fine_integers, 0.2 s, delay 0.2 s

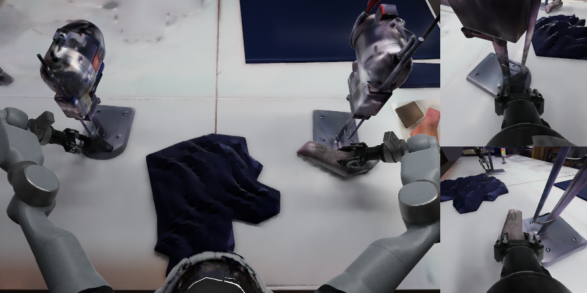R 569 -477 36, 29 65 -70, 92 -40 0, 52. L 614 482 32, 22 -53 -82, -92 -39 0, 51. Camera 5 0 1101, 49 -2 -87, -1 -100 2
56914,-47654,3628,-21485,-14040,-8990,5178,61381,48154,3219,22630,-15053,7065,5058

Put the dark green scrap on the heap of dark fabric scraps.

56888,-47680,3640,-21501,-14034,-8986,3193,61506,48108,3308,22712,-15060,7136,3014
